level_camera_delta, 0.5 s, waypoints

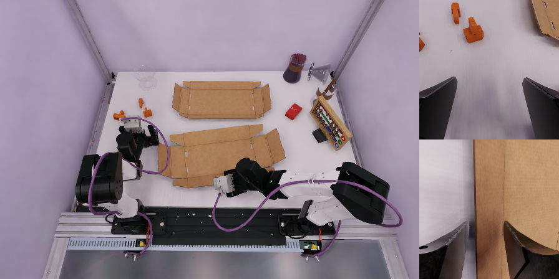R 63 938 345, -67 69 28, -12 -46 88, 43. L -289 894 553, 7 21 97, 99 -9 -5, 85. Camera 966, -2 87 49, 100 2 0

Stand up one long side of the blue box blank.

R499493504499499500488 L506459496485495496500
